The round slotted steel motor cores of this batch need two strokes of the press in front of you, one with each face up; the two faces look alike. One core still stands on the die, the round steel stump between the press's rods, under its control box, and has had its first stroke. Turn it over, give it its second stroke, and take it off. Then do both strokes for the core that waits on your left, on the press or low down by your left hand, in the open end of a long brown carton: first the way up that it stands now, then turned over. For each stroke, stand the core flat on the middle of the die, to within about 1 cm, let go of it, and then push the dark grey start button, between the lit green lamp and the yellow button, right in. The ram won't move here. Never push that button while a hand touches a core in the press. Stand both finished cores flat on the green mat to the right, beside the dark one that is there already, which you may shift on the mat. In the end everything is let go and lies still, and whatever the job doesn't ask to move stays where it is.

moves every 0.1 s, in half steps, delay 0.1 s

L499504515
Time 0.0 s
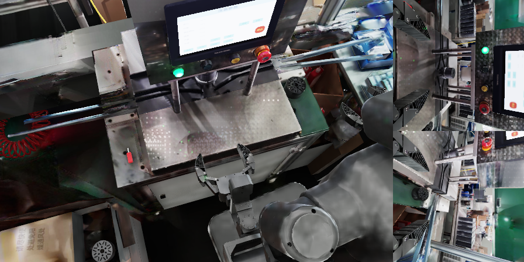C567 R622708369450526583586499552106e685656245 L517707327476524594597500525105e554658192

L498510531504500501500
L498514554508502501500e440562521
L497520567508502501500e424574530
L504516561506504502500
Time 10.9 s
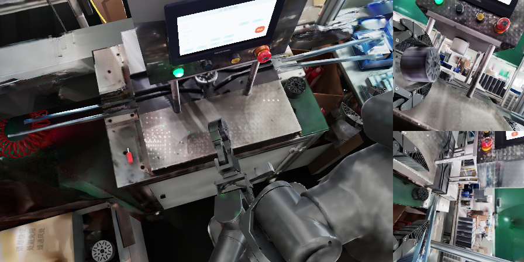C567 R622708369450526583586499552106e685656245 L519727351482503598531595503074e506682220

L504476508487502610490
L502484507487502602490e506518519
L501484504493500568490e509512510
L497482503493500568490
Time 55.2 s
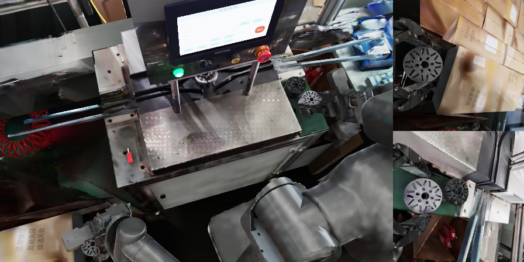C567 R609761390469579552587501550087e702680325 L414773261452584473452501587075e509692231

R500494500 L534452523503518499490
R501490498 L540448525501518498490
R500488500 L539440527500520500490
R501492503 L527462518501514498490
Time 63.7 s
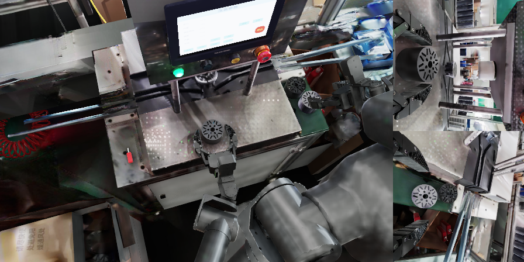C567 R611741387468579552586501550106e708669328 L515740356482512598598501519089e504687228

L508512496
L506512496
L506512496
L503510497
L503510497
L503510497
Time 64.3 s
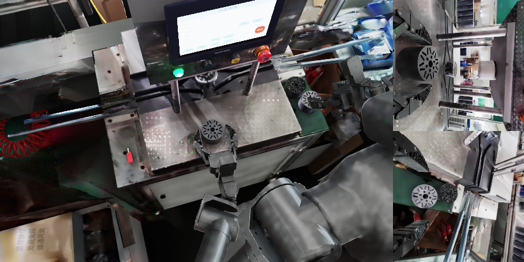C567 R611741387468579552586501550106e708669328 L515740355482512598598500519089e504687228

L503506499
L503504499
hold
hold
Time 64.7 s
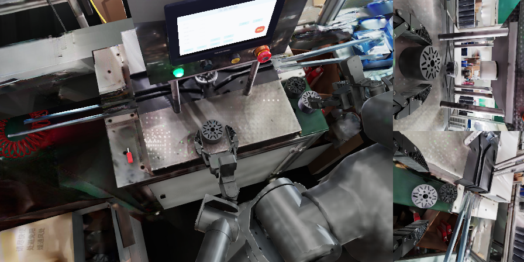C567 R611741387468579552586501550106e708669328 L516741355481513597598500519089e505687228

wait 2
L500502500500500500472
L500500500500500500472
L500500500500500500477
L500498500500500500488
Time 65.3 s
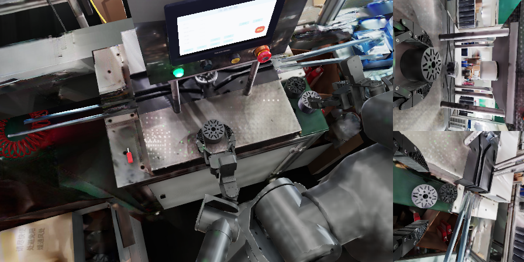C567 R611741387468579552586501550106e708669328 L516742355481513597598500519073e505687228

L500498500500500500488
L502498501500502500488
L501466504504502501490
L499432510508500501490
L495406538509500499490
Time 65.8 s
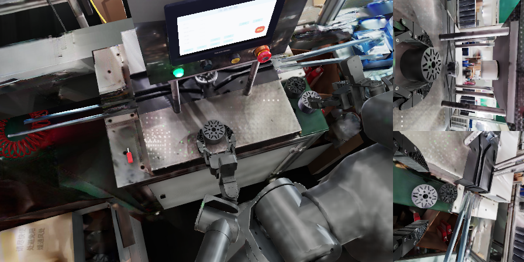C567 R611741387468579552586501550106e708669328 L516741354481515597598501519074e503686228

L492396569509500499490
L492416582510500501490
L495436585510500501490
L496454583508500501490
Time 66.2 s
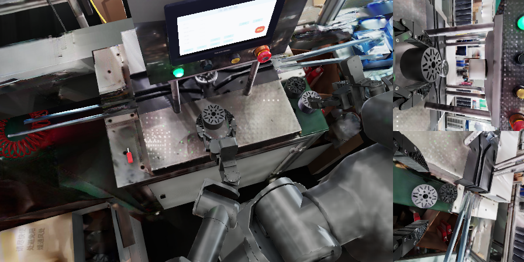C567 R611741387468579552586501550106e708669328 L515729365481514597598500519074e500686231

L499458557508500501490e514524526
L499468557508500501490e519526530
L497476569506500500490
L493470585508500501490
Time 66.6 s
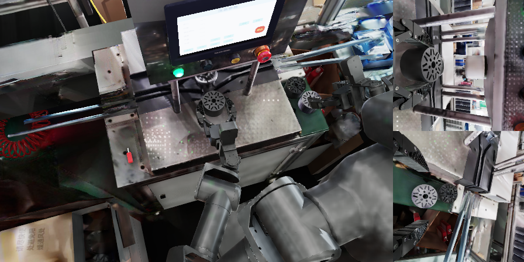C567 R611741387468579552586501550106e708669328 L516728376481514597598500519074e503691238

L498468561508500501490
L494474559506500500490
L490482571
L487478585506500500490
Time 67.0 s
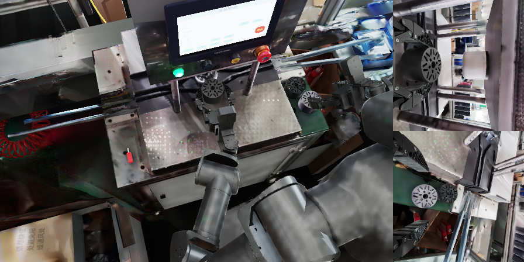C567 R611741387468579552586501550106e708669328 L515728388481514597598500519074e506696247

L490472558508500501490
L488474557508500501490e519514543
L486482565506500500490
L482476570506498500490
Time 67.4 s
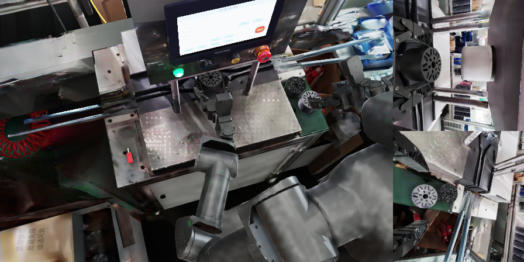C567 R611741387468579552586501550106e708669328 L514730400482514597598500518074e509699256

L480468550508498501490
L485470541508500501490
L486474540508500501490
L488470540508498501490
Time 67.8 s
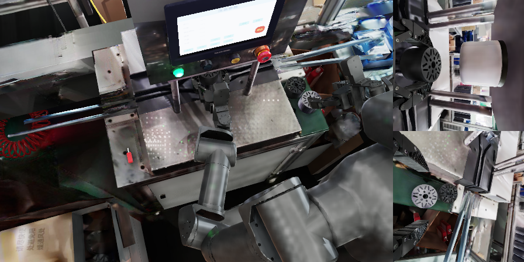C567 R611741387468579552586501550106e708669328 L512731408482515597598500518074e511700264

L493470527508498501490
L497476516508500501490
L497484509506500502490
L499484508
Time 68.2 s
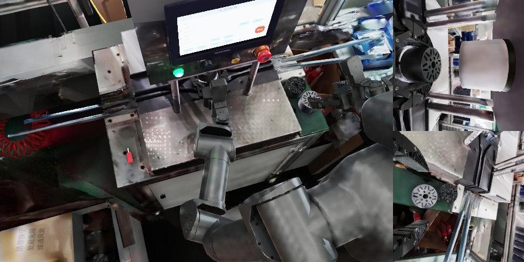C567 R611741387468579552586501550106e708669328 L511732411481514597598500519074e513701267

L498486506
L499490502503500499490
L499496502
L500500500500500500490
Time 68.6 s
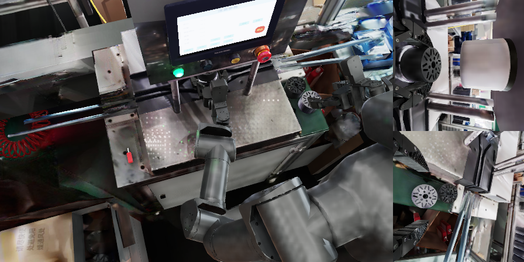C567 R611741387468579552586501550106e708669328 L511732411481513597598500519074e513701268

hold
hold
hold
hold
L498498499500500500516
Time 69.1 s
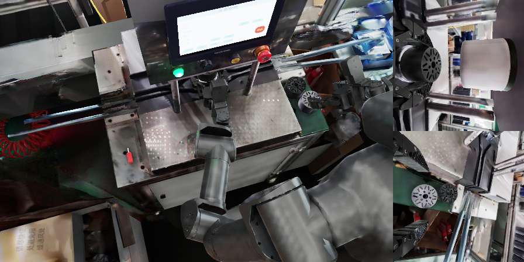C567 R611741387468579552586501550106e708669328 L511732411481513597598500519074e513701268

L498498499500500500516
L498498499500500500513
L498500499500500500506
hold
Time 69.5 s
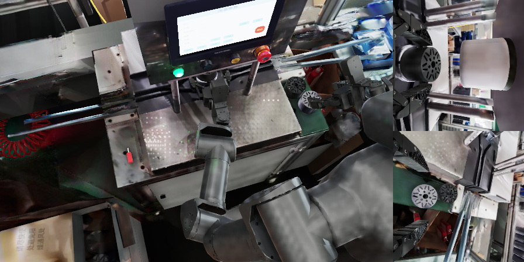C567 R611741387468579552586501550106e708669328 L511732411481513597598500519088e513701267

hold
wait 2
L501498485500500500517
L504496472500500500517
L507492450500500500514
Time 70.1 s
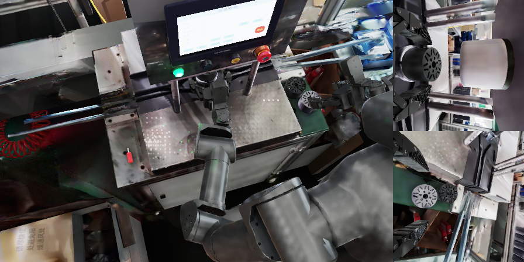C567 R611741387468579552586501550106e708669328 L511731409481513597598500519095e512701265

L511490434501500498506
L510494448
L509486450500500500460
L508472441502500501460
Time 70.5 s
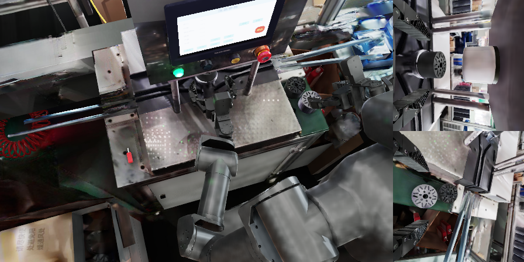C567 R611741387468579552586501550106e708669328 L513730399481513597598500519104e510699255

L508470435502500501460
L508454431504498499460
L506434424508498501460e484470424
L505424421508500501460e483462422
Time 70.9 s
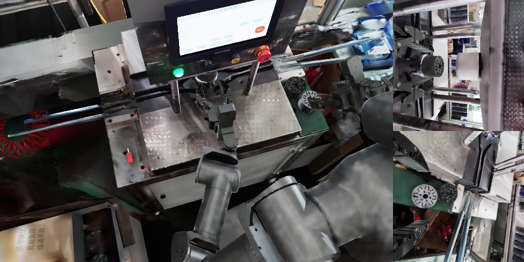C567 R611741387468579552586501550106e708669328 L515722386480510598598500520053e505694243

L503424420508498501460
L501420424510498501468
L503418427510498501481
L496408446512498502495
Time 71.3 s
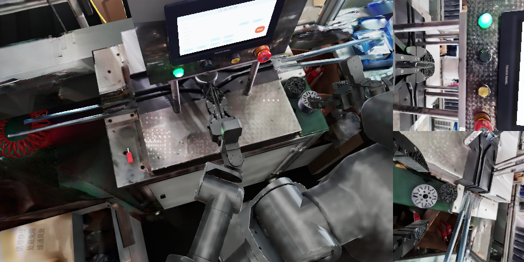C567 R611741387468579552586501550106e708669328 L515706370479504598598500521003e501686230

L493400466516498503500
L488396492518498504500
L487398508518496504500
L485416514516496503500e502506505
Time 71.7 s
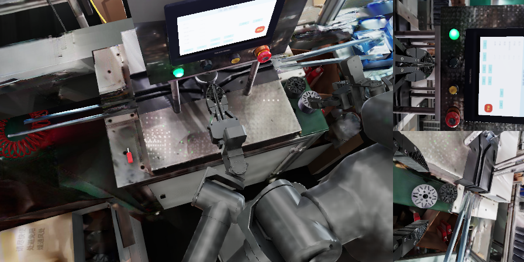C567 R611741387468579552586501550106e708669328 L514689364478495597598499522000e496678225

L489432513514498503500e506510506
L493464508508498503500
L497484503
L497496501
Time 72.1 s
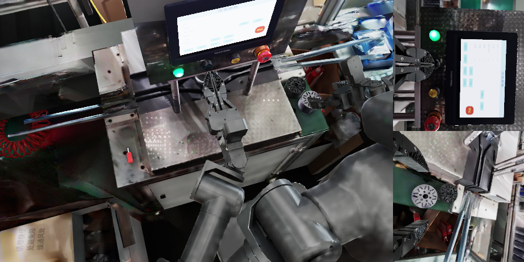C567 R611741387468579552586501550106e708669328 L512676367476486596597500524000e496679226

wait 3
L497496509
L495494515
L495494515
L497496514
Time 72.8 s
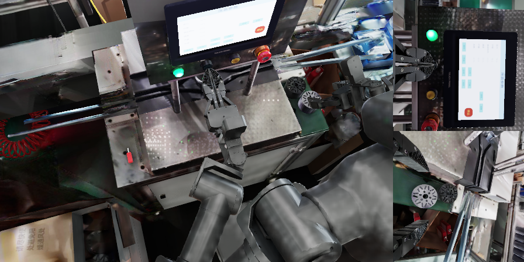C567 R611741387468579552586501550106e708669328 L511675368476485596597500524000e496680227

L497498514
L498500512
L499502508
L499502508
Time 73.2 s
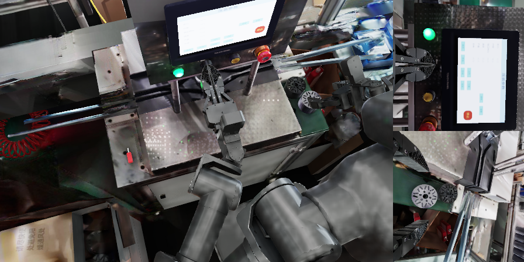C567 R611741387468579552586501550106e708669328 L510674371476485596597500524000e496681229

L499502508
L499502508
L500502506
L499502508
L499502508
L500502506
L500502506
L500502506
L500502506
L500502506
L500502506
L500502506
L500502506
L500502506
L505504491
L509508475
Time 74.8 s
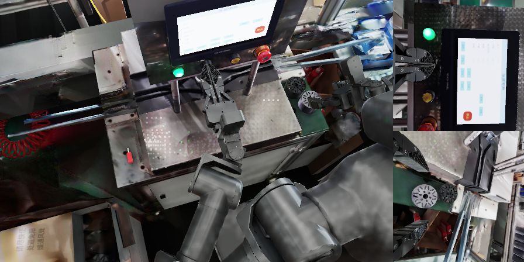C567 R611741387468579552586501550106e708669328 L510674371476485596597500525000e496681229

L514530460496502499540
L517550457494502498540
L511546468494502500540
L510556489492502499540
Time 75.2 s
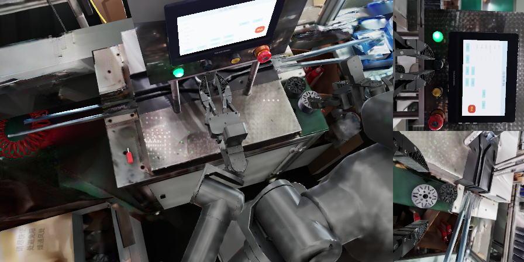C567 R611741387468579552586501550106e708669328 L512679364477487596597500523032e497679224

L509568503492504499540
L510580508491504497540
L507552505494502498540
L507550509494502498530e524524504
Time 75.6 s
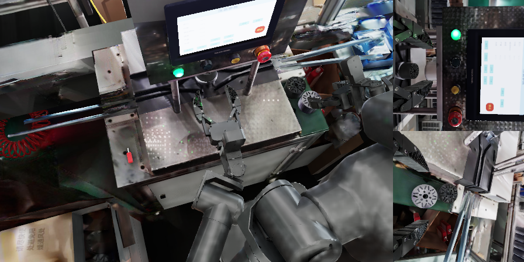C567 R611741387468579552586501550106e708669328 L513692364479493597598500521082e499681224

L509560518494504498518
L508576520492502497507
L505548515
L505544523496502499500
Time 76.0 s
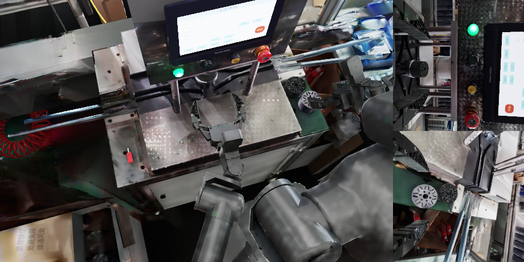C567 R611741387468579552586501550106e708669328 L515703367480497598598500520106e504686226

L504550537
L503562546496502501500
L504540531
L501534534
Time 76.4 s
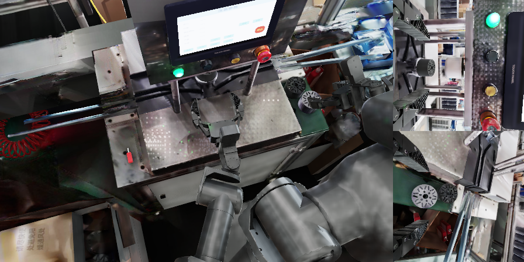C567 R611741387468579552586501550106e708669328 L515712373481499598598500519106e507691231

L502540549
L500544555
L501528540
L501524532e523520530
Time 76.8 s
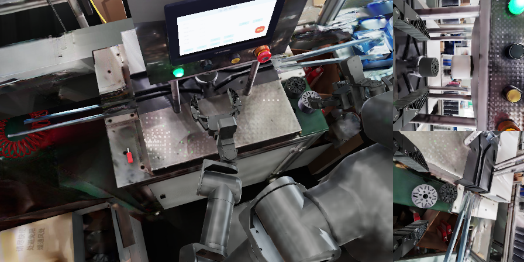C567 R611741387468579552586501550106e708669328 L514720383481499598598500519106e512697240

L503522529e522518527
L497520527
L498514523
L504512518
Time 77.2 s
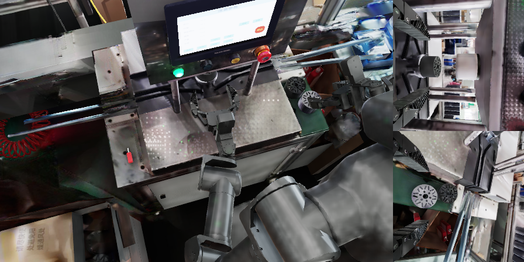C567 R611741387468579552586501550106e708669328 L514724388481499598598500519106e515700245

L505512515
L504510514
L504510512
L504510512
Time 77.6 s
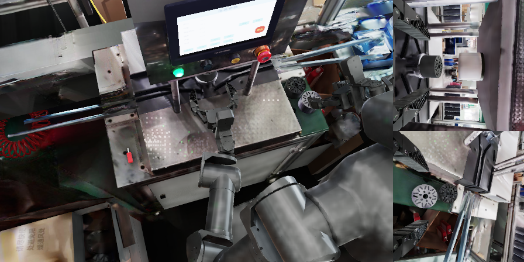C567 R611741387468579552586501550106e708669328 L514726391481499598598500519106e516701248

L505510510
L506504506
L505502504
L506500502
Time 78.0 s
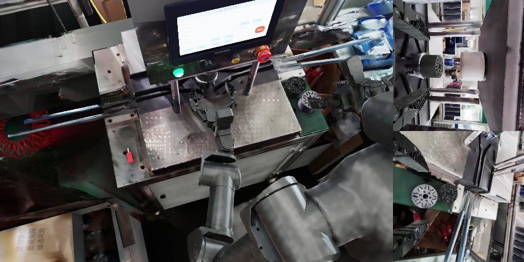C567 R611741387468579552586501550106e708669328 L513728392481499598598500519106e517702250

L506502500
L506502500
L506500500
L504500499
L504502499
L504502499
L504502499
L504502499
L504502499
L504502499
L503506516
L499508532
L493510555
L490512569501500498500
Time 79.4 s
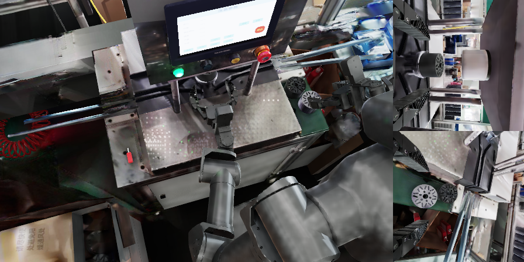C567 R611741387468579552586501550106e708669328 L514729397482500598598500518106e518703255

L493510557
L493508550
L493512550
L494504540500500500483
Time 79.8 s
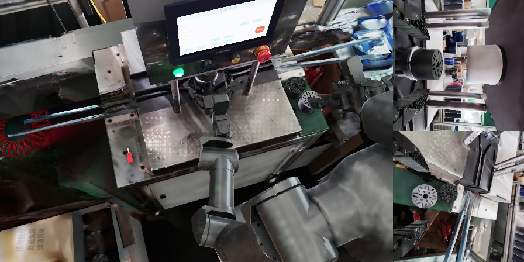C567 R611741387468579552586501550106e708669328 L512732408482500598598499518106e521704265

L496498524500500500483
L499500508500500500460
L501500503498500499465e490496505
L500500500498500499476e489496502
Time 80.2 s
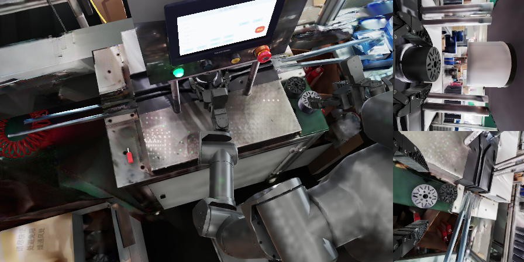C567 R611741387468579552586501550106e708669328 L511732412481500598598499519079e521704271

L501498503500500500488
L501500503500500500488
L501500503500500500487
L500474506504500501490
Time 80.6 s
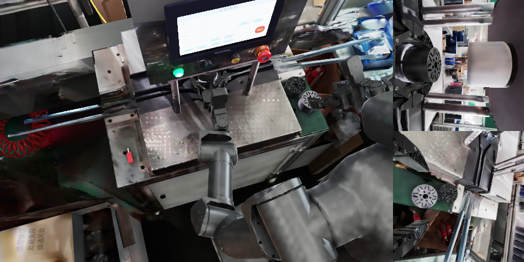C567 R611741387468579552586501550106e708669328 L511732412481500598598499519074e520703270

L499448510508500503490
L505446479508500501490
L512448449509500499490
L508470460
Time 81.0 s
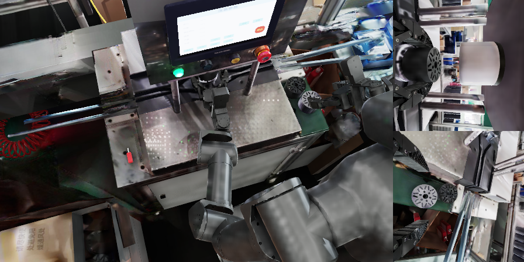C567 R611741387468579552586501550106e708669328 L512728409482499598598500518074e518703267

L504474459504500501490
L506464447505498504490
L509464433507498505490
L508470458506500502490
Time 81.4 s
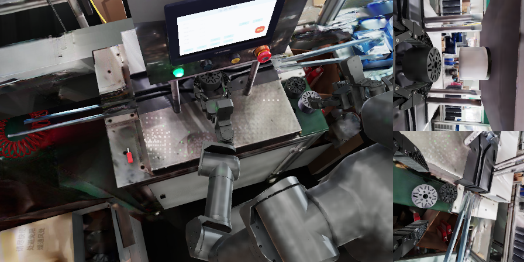C567 R611741387468579552586501550106e708669328 L514728400481500598598501519074e516702257

L505470457506500508490
L505468444503500516490
L508476431502500520490
L506476460502500511490
